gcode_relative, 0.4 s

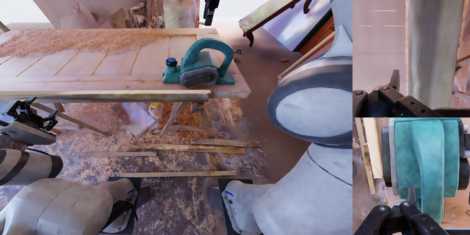R 527 -83 1049, 2 0 -100, 100 -6 2, 62. L 355 625 805, 100 5 -3, -3 0 -100, 87. Camera 67 14 1158, 53 2 -85, 2 -100 -1

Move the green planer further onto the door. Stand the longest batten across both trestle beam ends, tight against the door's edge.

M2
